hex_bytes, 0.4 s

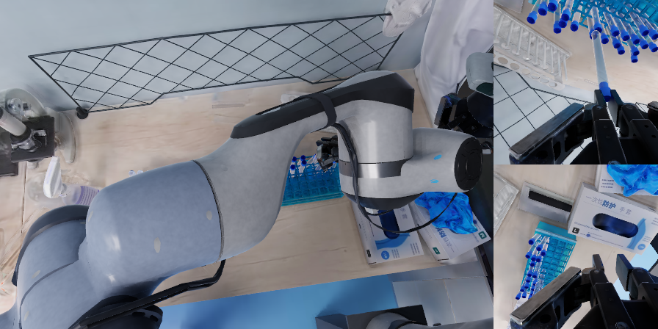R 392 672 278, -21 97 -13, 50 -1 -87, 22. L 167 719 297, -34 84 43, -80 -2 -60, 11. Camera 979, 0 94 33, 100 0 0

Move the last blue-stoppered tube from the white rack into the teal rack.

7FF8047FB800800800C1D83E80886F7EF7E5807FED
